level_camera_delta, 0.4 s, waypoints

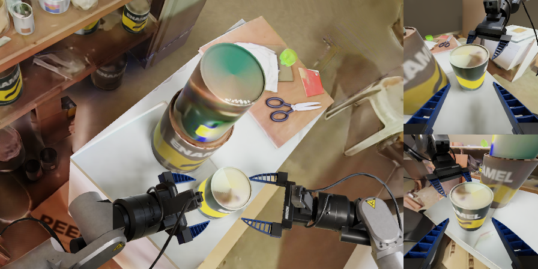R 415 861 206, -89 42 19, 21 0 98, 102. L 273 859 190, 85 42 31, 34 0 -94, 102. Camera 938, 29 88 38, 95 -31 0

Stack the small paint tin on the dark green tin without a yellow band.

R498500500500500500500 L506500503501500499501
